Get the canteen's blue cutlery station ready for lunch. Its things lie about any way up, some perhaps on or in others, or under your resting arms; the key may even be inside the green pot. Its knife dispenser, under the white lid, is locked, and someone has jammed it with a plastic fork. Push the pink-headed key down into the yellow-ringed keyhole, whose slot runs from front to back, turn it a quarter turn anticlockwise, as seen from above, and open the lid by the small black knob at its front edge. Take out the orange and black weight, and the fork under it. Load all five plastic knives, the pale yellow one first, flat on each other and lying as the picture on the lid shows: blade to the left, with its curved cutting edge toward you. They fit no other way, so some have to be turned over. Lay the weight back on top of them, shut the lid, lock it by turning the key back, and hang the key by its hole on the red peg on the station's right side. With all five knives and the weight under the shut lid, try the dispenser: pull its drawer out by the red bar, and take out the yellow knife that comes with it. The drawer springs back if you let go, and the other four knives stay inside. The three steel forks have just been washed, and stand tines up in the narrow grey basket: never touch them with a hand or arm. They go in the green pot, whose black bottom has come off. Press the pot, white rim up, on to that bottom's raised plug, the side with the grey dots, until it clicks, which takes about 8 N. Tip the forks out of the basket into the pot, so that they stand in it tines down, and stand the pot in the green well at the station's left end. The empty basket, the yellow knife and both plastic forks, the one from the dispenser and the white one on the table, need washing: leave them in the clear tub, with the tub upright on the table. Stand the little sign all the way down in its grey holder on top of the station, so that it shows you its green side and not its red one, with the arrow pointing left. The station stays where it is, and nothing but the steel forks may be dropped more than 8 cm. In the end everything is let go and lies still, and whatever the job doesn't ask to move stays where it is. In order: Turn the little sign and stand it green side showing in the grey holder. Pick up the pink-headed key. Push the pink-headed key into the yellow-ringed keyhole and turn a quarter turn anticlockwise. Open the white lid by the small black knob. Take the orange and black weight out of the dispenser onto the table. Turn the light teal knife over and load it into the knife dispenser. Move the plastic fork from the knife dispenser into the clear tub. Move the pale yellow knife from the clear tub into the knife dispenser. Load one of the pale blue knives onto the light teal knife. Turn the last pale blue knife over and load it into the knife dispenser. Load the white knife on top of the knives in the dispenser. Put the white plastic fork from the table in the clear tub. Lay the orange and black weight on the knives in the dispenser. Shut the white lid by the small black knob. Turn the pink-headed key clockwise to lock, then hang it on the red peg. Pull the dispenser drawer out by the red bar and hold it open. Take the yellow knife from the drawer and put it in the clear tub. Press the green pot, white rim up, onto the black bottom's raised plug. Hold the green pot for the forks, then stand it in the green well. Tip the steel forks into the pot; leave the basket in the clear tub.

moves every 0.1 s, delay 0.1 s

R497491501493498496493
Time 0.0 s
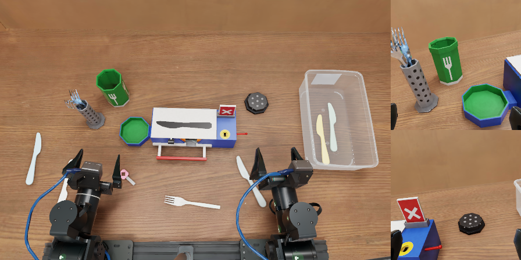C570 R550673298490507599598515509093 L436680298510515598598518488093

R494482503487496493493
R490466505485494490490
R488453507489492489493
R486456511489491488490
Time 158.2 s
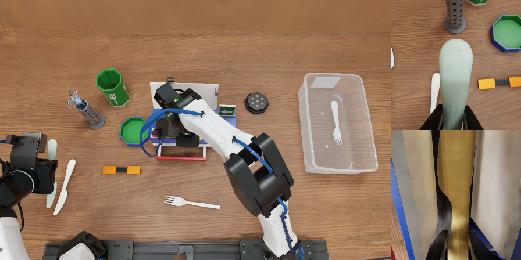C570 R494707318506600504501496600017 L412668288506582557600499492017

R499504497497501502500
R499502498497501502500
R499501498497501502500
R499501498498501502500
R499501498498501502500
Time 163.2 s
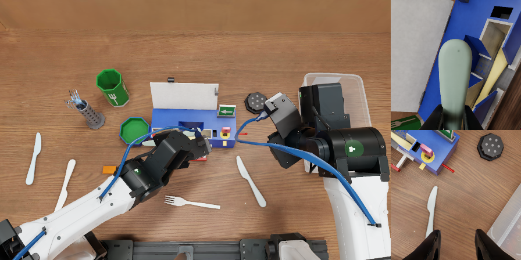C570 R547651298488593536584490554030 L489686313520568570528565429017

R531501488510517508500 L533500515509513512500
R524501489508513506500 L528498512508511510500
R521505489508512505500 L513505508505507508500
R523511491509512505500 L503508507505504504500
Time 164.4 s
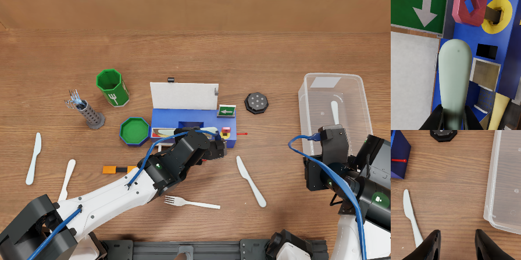C570 R568664290491585551599501514030 L499690318525564573511573432017

R506500499505501499500 L497505500
R507500499505501499500 L498502501
R507501499505502499500
R504498500505501498500
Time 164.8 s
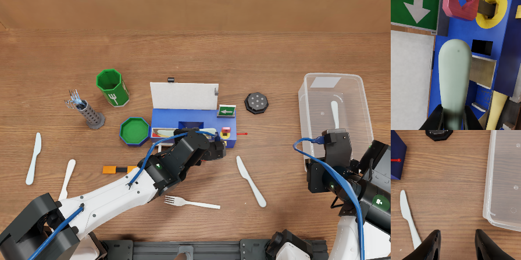C570 R570666289491585552599503511030 L499691318524565572509573432017

R502496500504500498500
R502494500504500497500
R502494500504500497500
R502494500504500497500
R502495500504500497500
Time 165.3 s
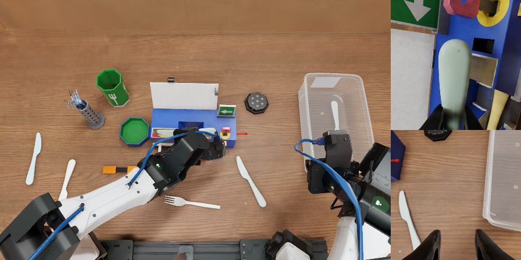C570 R570667289492584553599503511030 L498691318523565573509573432017

R502496500503500498500
R501498500
hold
hold
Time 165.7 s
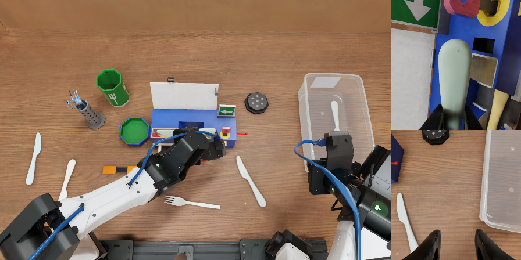C570 R571666289493583556599501511030 L498691318523565573509573432017

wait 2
L496501501500499501500
L492502503
L493502503
L496500501
L499504500
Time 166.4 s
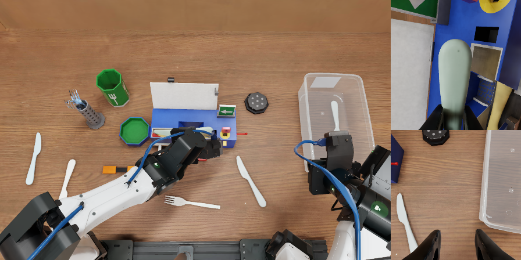C570 R571665289493583556599501511030 L496692319521565573510573432017

L498510499
L497515499
L496518498
L497517498
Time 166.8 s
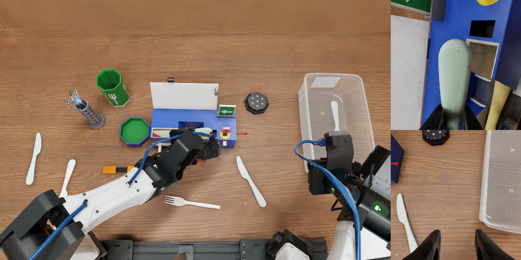C570 R571665289493583556599501511030 L495695320522564574510574433017

L497518498
L496519497
L495520496497501502500
L497515496495501502500
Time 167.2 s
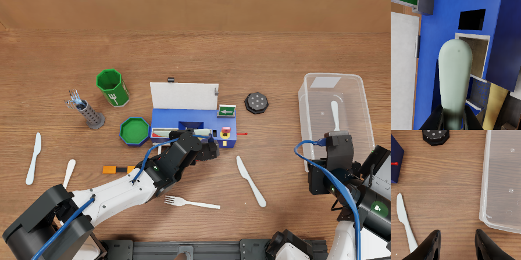C570 R571665289493583556599501511030 L495699320522563575510575434017

L498511496494501502500
L499509497487501502500
L499508499481500503500
L501505502478499502500
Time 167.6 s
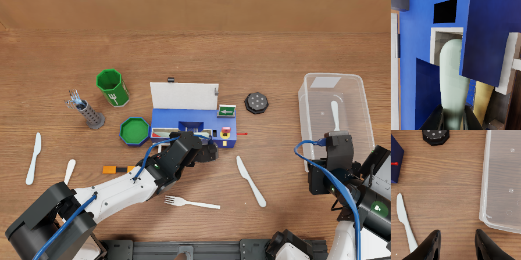C570 R571665289493583556599501511030 L494702319521570568505569428017

L501505502477500502500
L501505502477500502500
L502504502477500501500
L502504502477500502500
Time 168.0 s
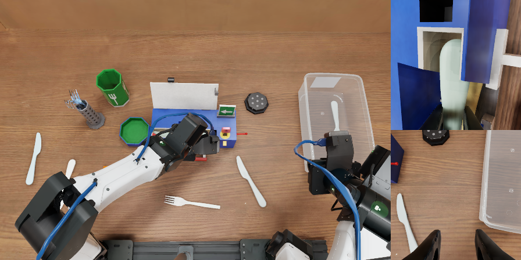C570 R571665289493583556599501511030 L494704319518585550501551414017

L502503502477500502500
L503503502478500502500
L503502502478501501500
L503502503478501501500
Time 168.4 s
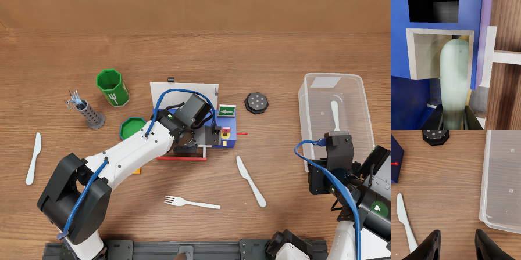C570 R571665289493583556599501511030 L494706318512597523498523403017

L504501503478501501500
L504500503486501500500
L504498504494501498500
L503495503498501498500
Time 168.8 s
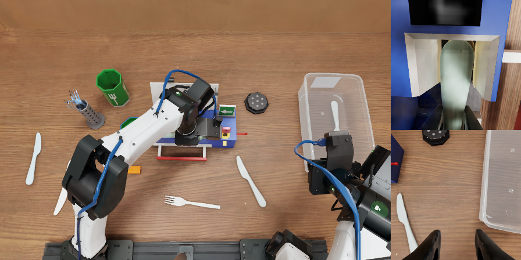C570 R571665289493583556599501511030 L494708318508600501498502400017

L503493504
L503494504
L503494504
L503495503
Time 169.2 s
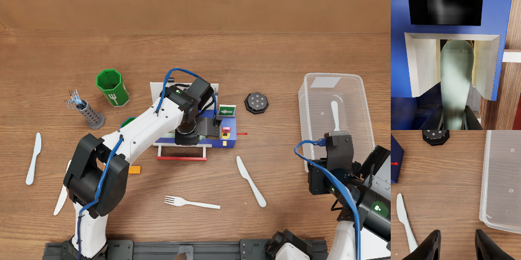C570 R571665289493583556599501511030 L494707318508600499498500400017

L502496503
L502497503
L502498502
L502498502
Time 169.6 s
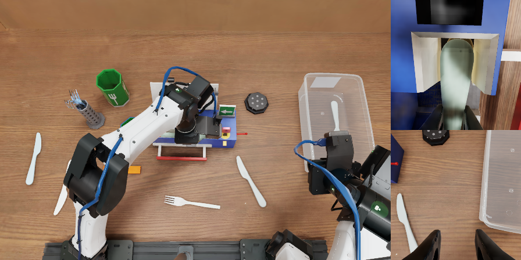C570 R571665289493583556599501511030 L494707318509600499498499400017

L502498502
L502498502
L502498502
L501498502
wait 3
L501499501501501500514
L501500501501501500514
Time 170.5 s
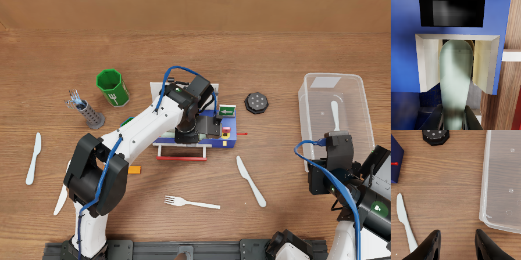C570 R571665289493583556599501511030 L494706318509600499497500400019

L499501499500499500508
L497503495
L498503494498498501500
L497503495498498501500
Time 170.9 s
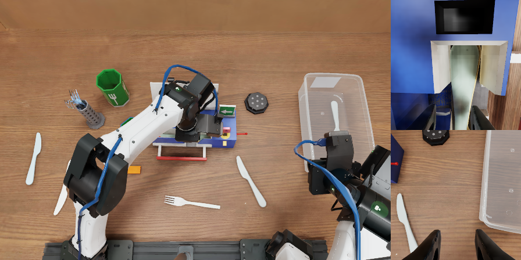C570 R571665289493583556599501511030 L495706320510599501495502400030

R491510497495496499500 L497488494498498500500
R481521494490492497500 L497473494498498500500
R481522494489492496500 L499468498
R484523492489494495507 L500457504504496496500
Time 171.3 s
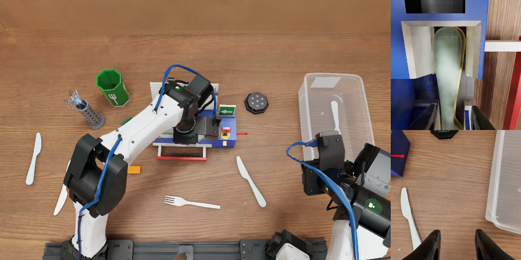C570 R567669288490585552598501518030 L493704317506600497496497400030

R484524490488495495507 L494451501505493495500
R484525490487494495500 L490446500506491494500
R485524491487495494500 L488443500508489492500
R485524491487495494500 L485444498507488492500
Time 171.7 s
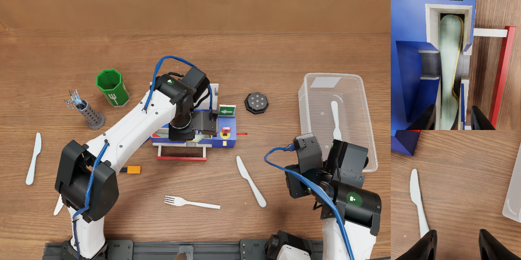C570 R559676286488590541596500528036 L490694316508600498502498400030

R485526490487495494500 L482447494506487493500
R492519492490498495500 L487462494504490494500
R491519493490497495505 L486465493504489494500
R488520494489496494505 L482465490503488494500
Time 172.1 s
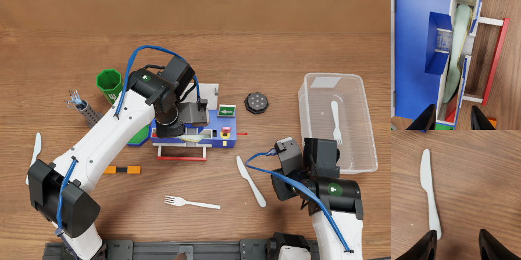C570 R554683284489595529593500536037 L484680316512599506513504401030

R484524493488494494500 L477461487503486494500
R484526493488494494500 L473461485504484493500
R485526493489494494500 L471464484504483493500
R486525493490495494500 L472470483503483493500
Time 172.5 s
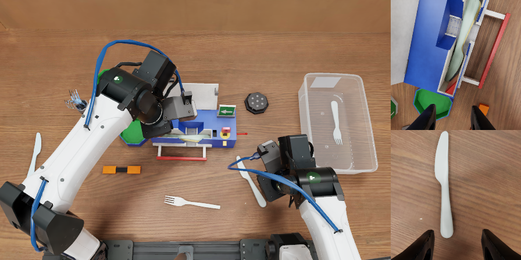C570 R547690282490598516589502545040 L476669313515598513527508404030

R493526495493498495500 L471474483503483493500
R498529497496500496500 L469476481502482493500
R502526497497501496500 L473481483502484493500
R502516497497500496500 L472482483503483493500
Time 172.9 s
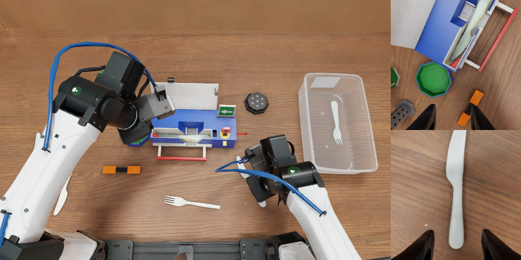C570 R543699281491599510588503548040 L466661310517596520544511411030

R503507498498500497500 L470484482503482492500
R502502500 L475487485502484493500
R502502499 L474487484503484493500
R502502499 L471490482503483493500
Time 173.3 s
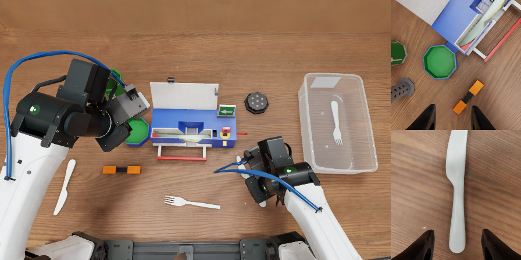C570 R543701281492599508588503548040 L456655306518594528560512421030

R502502499 L476492484502485494500
R502502499 L475491484503484493500
R501501499 L471493483503483492500
L476496485502486493500
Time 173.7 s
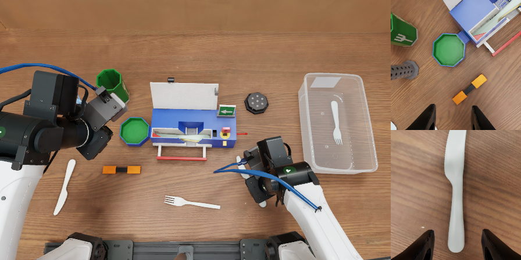C570 R544702280493599508588502548040 L446652302517592536574512434030

L477497484503486493500
L473501483504484492500
L479502487503487493500
L479503487504487493500
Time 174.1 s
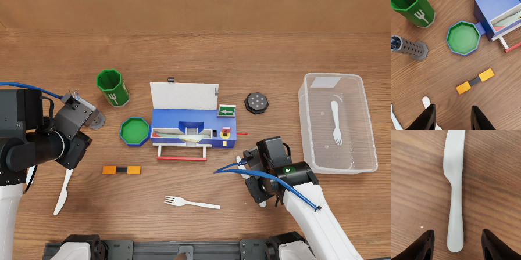C570 R544702280494600508588501548040 L435652297514590542586510450030

L476509487504486492500
L479509488503488493500
L481513488504489493500
L481518489505489493500
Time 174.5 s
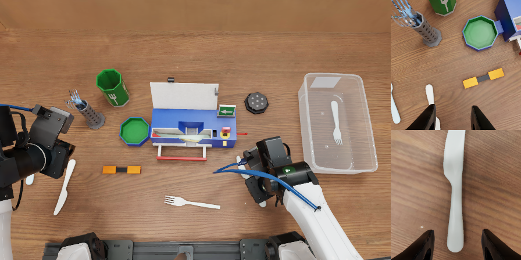C570 R544702280494600508588501548040 L425654294510587548594507468030

L480521488504489494500
L485519490504492494500
L490517493504495495500
L494516494503497496500
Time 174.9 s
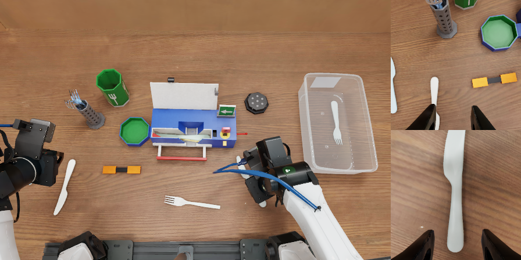C570 R544702280494600508588501548040 L417660290506585553599503484030

L497513495503499497500
L498510496503499497500
L498508497503500498500
L499507498502500498500
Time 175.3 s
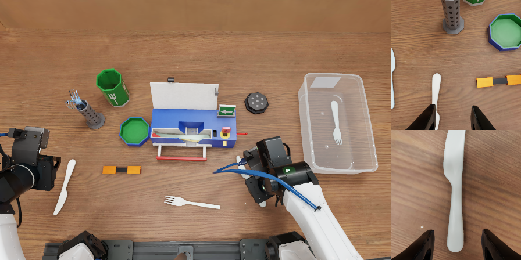C570 R544702280494600508588501548040 L413665289505584554599501489030

L500507498502500498500
L500507498502500498500
L499507497502500498500
L501504498
